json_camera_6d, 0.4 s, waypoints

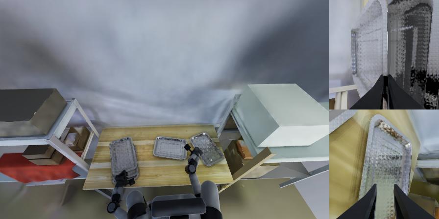R 282 347 1145, 31 -17 93, 54 -78 -32, 22. L -327 506 1067, 4 -46 89, 12 88 45, 6. Camera 1164, 0 -68 -73
{"right": {"position": [0.282, 0.347, 1.145], "rotation": [-0.781, -0.607, 0.150, 0.542, -0.777, -0.322], "gripper": 0.022}, "left": {"position": [-0.327, 0.506, 1.067], "rotation": [0.992, -0.088, -0.088, 0.118, 0.884, 0.453], "gripper": 0.006}}

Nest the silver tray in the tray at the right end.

{"right": {"position": [0.264, 0.346, 1.139], "rotation": [-0.878, -0.477, 0.021, 0.455, -0.849, -0.267], "gripper": 0.026}, "left": {"position": [-0.322, 0.469, 1.057], "rotation": [0.986, -0.029, -0.163, 0.093, 0.912, 0.400], "gripper": 0.000}}
